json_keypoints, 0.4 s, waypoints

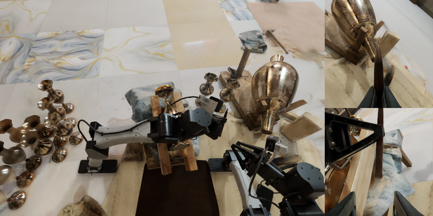R -12 -255 390, 79 59 -20, 42 -74 -52, 37. L 82 -214 409, 38 -87 -31, -70 -49 52, 8. Camera -183 14 942, 51 -1 -86, -1 -100 1
{"right": {"points": [-105.7, -325.3, 414.4, -23.5, -233.9, 405.2, 0.4, -275.9, 375.7]}, "left": {"points": [36.2, -109.3, 446.7, 72.2, -220.7, 416.8, 92.0, -206.7, 402.0]}}

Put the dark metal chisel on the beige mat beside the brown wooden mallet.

{"right": {"points": [-45.5, -282.5, 396.3, 37.0, -191.4, 386.6, 60.5, -233.1, 357.4]}, "left": {"points": [36.2, -109.4, 446.6, 75.1, -218.7, 414.4, 89.1, -208.9, 404.1]}}
